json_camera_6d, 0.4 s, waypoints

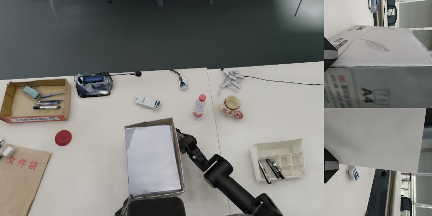R 57 113 1296, -59 -62 51, 79 -57 21, 0. L -146 420 1194, 28 -85 44, 96 26 -11, 0. Camera 1325, -2 -39 -92
{"right": {"position": [0.057, 0.113, 1.296], "rotation": [-0.161, -0.534, -0.830, 0.792, -0.572, 0.214], "gripper": 0.000}, "left": {"position": [-0.146, 0.420, 1.194], "rotation": [0.020, -0.452, -0.892, 0.960, 0.258, -0.109], "gripper": 0.000}}

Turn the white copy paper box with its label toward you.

{"right": {"position": [0.034, 0.114, 1.294], "rotation": [-0.158, -0.528, -0.834, 0.738, -0.624, 0.256], "gripper": 0.000}, "left": {"position": [-0.119, 0.428, 1.190], "rotation": [0.007, -0.454, -0.891, 0.960, 0.252, -0.121], "gripper": 0.000}}
